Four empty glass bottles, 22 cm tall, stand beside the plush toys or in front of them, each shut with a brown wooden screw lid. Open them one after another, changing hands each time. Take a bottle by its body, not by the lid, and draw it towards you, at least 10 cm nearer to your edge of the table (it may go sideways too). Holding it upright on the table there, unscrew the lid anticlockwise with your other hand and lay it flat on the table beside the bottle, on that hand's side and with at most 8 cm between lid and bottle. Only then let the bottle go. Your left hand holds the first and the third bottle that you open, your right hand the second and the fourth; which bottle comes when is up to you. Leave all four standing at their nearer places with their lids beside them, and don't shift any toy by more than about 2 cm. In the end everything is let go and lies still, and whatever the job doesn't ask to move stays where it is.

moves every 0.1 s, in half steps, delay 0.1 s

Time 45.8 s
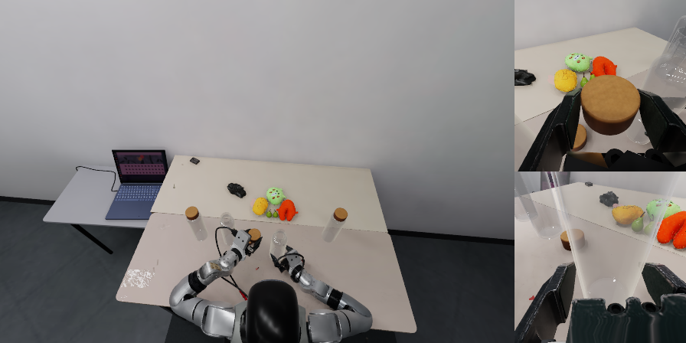C550 R521736342444529578581501558063e582716279 L500711347558527577580498440048e438712291

L510570480500506506490
L513572482499506504490
L513572485497506506490
L513574485497508506490
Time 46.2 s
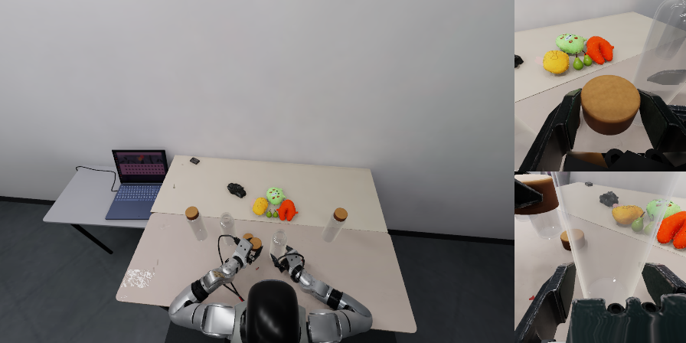C550 R521736342444529578581501558063e582716279 L501724344559530575579499438048e438716285

L516576485499508504490
L516572485499506504490
L512548489500506503490
L511538491
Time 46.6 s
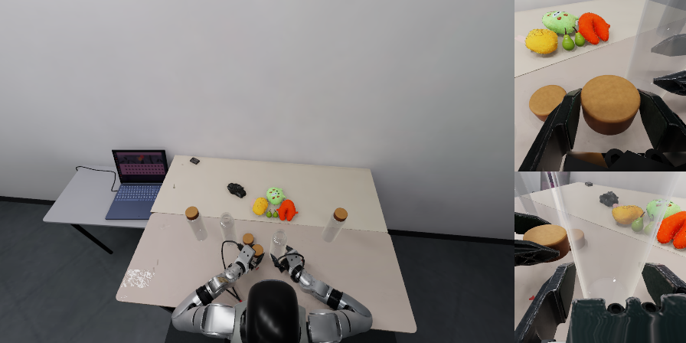C550 R521736342444529578581501558063e582716279 L503737342561534572577499436048e441720281

L510536492
L510536492
L507530493500504503490
L508524491
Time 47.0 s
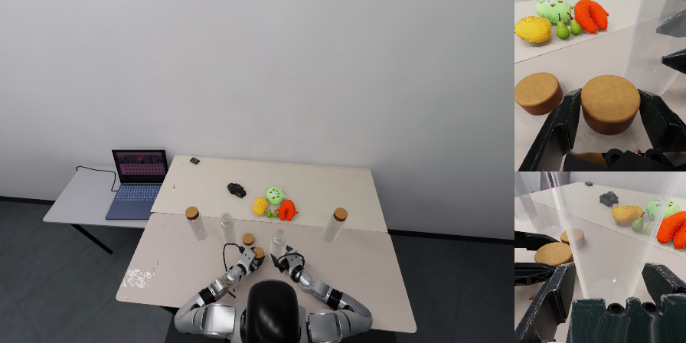C550 R521736342444529578581501558063e582716279 L504744342561534571576500435048e443722280

L510520492
L510516492
L508516491
L508514491
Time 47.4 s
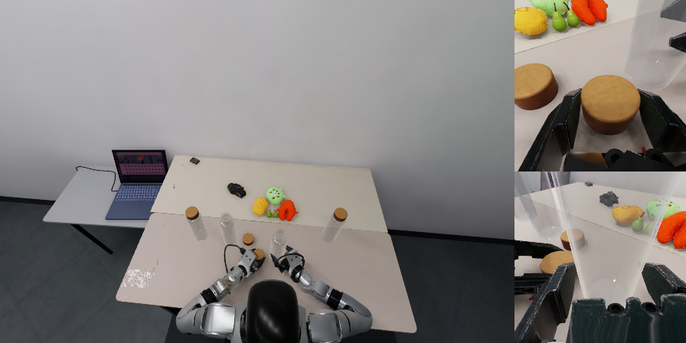C550 R521736342444529578581501558063e582716279 L504747342561535571576501435048e444723280

L508512491
L507508493
L507502493
L507502493
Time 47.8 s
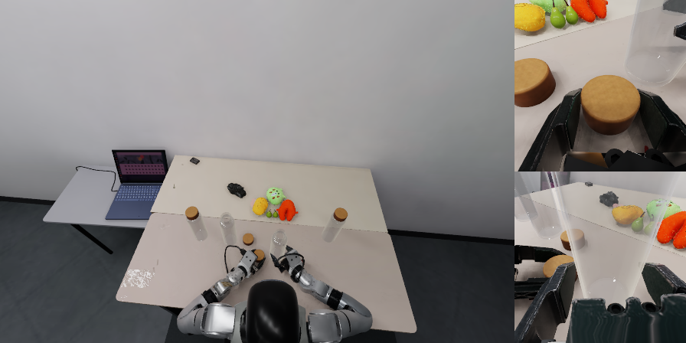C550 R521736342444529578581501558063e582716279 L504749342561535571576501435048e444723280

L505502491
L505502491
L505502491
L505502491
L505502491
L505502491
L505502491
L505500491
L507500493
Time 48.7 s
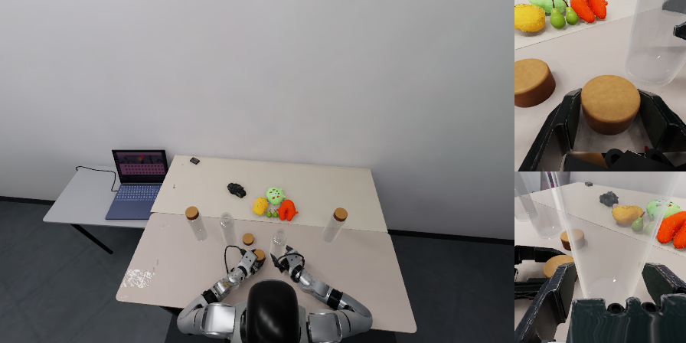C550 R521736342444529578581501558063e582716279 L504749342561534571576501435048e444724280

L505500494
L504502496
L504500496
L504500496
L504502496
L504502496
L504500496
L504500496
L504500496
L504500496
L504502496
L503502497
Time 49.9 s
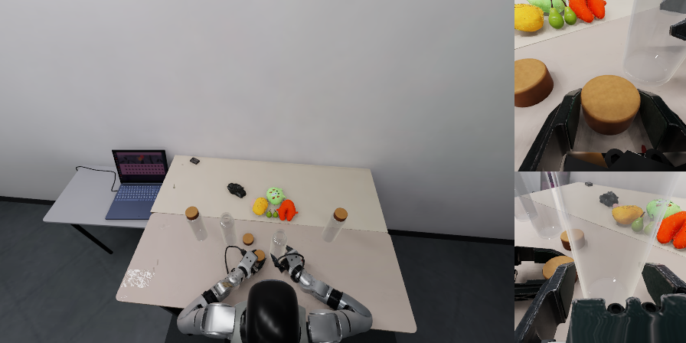C550 R521736342444529578581501558063e582716279 L505749341561534571575501434048e444724279

hold
L503500497499502499535
L503500497499502499535
L500500500499500499529
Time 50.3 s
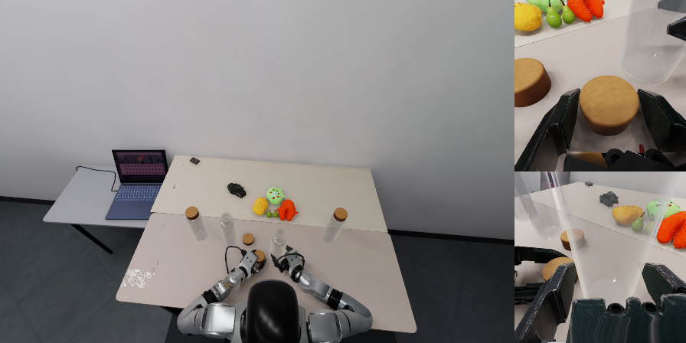C550 R521736342444529578581501558063e582716279 L505749341562535570575501433062e444724279

L499498501500500500509
hold
L497496503
L499496504
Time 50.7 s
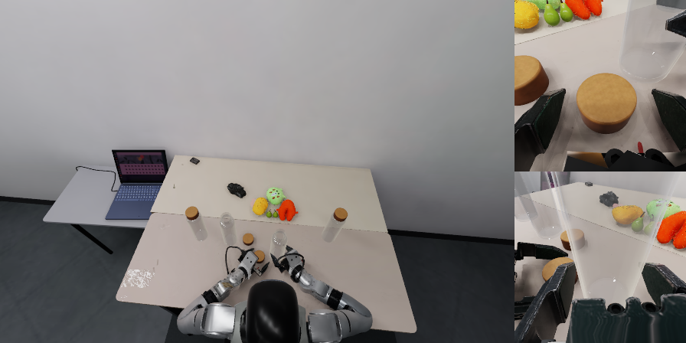C550 R521736342444529578581501558063e582716279 L505750341562536569574501433080e444723279

L496480502
L493464499
L483450498503496497500
L473446497503494494500
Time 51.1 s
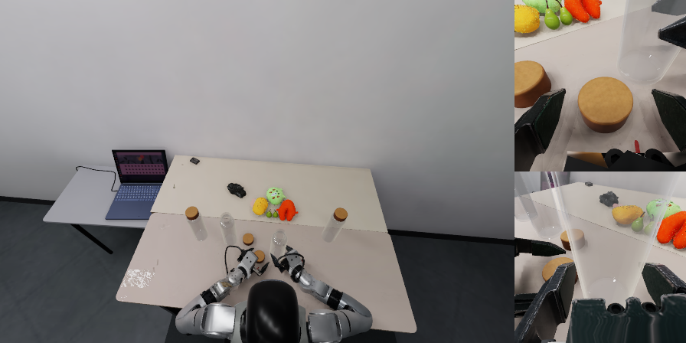C550 R521736342444529578581501558063e582716279 L505747340563536569574501432080e443722279

L452448497505490494500
L436450499507488493500
L451460504507490493500
L448462510510488492500
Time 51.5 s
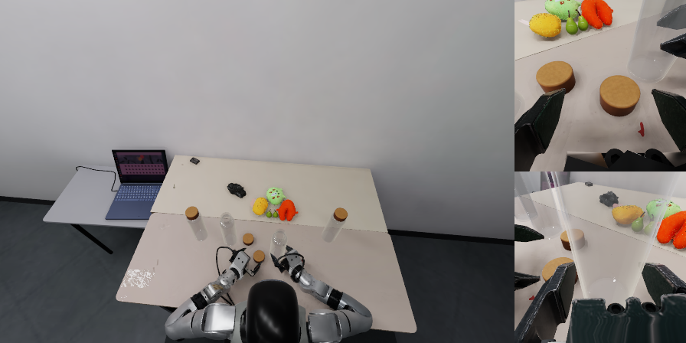C550 R521736342444529578581501558063e582716279 L496741338559535573577501437080e437716275

L435466509511486491500
L423470508510484492500
L420468514512484492500
L416472516514484494500
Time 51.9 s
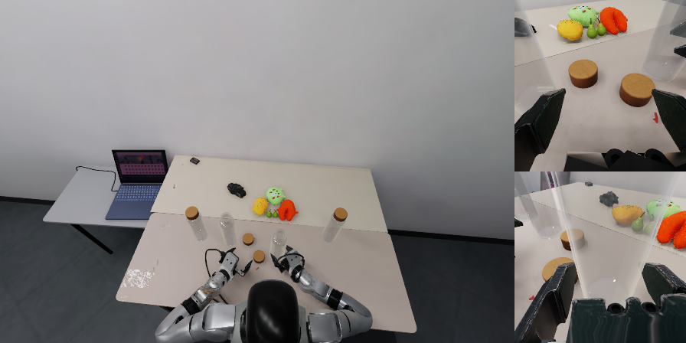C550 R521736342444529578581501558063e582716279 L485737338555531578582500442080e433710269

L414474514514484494500
L412476517514482494500
L410474519514482494500
L410476519512482495500
